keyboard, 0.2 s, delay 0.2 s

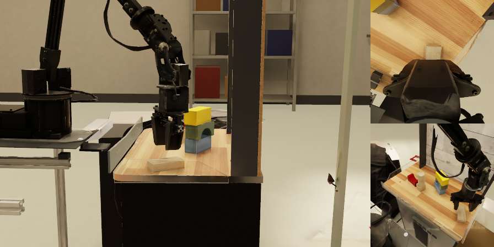R -33 192 833, -3 100 -1, 48 0 -88, 40. Camera 242, 0 19 98, 100 0 0

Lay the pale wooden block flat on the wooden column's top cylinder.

> x1
